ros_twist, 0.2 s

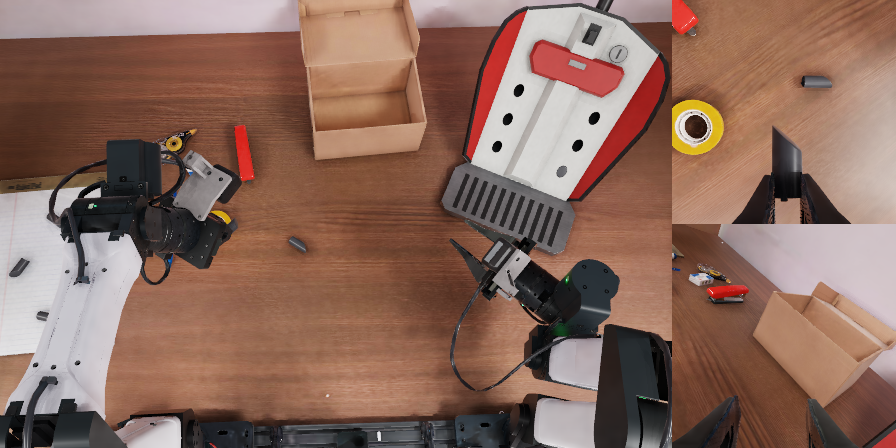R 282 -168 141, 70 71 -9, 67 -61 42, 33. L 293 184 151, 27 -40 -88, -55 -81 20, 12. Camera 18 25 913, 35 -1 -94, -3 -100 0

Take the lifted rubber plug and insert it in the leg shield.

right_twist: {linear: {x: -0.036, y: 0.093, z: 0.010}, angular: {x: -0.22, y: -0.31, z: 0.62}}
right_gripper: {position: 0.034}
left_twist: {linear: {x: -0.018, y: -0.122, z: 0.015}, angular: {x: -0.11, y: 0.14, z: -0.61}}
left_gripper: {position: 0.005}
